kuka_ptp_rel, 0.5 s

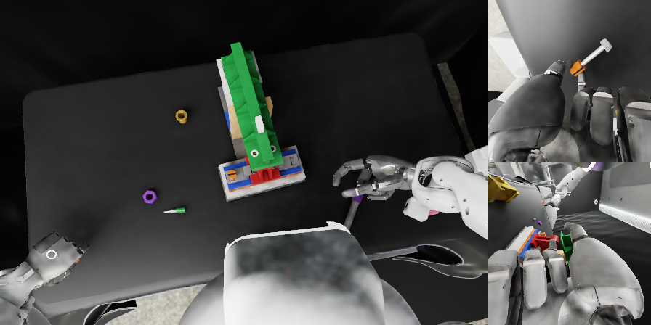R joints 59 -77 0 100 -29 28 8, 308 -183 219, -33 94 -7, -62 -16 77, 36, tips -46 -73 197, -42 -118 197, -23 -78 94, -2 -80 88, 17 -86 79. L joints 107 -85 -69 82 -134 -42 15, 248 476 41, 10 13 -99, 83 -56 0, 19, tips -50 82 188, -50 112 190, -27 82 91, -7 83 86, 12 89 76. Camera 188 52 1101, 23 -3 -97, -13 -99 0

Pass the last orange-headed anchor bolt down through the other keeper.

R: GRIP(38.7)
L: PTP_REL {A1 -4.65, A2 3.65, A3 7.21, A4 4.74, A5 14.15, A6 11.18, A7 -0.70}
L: GRIP(2.1)
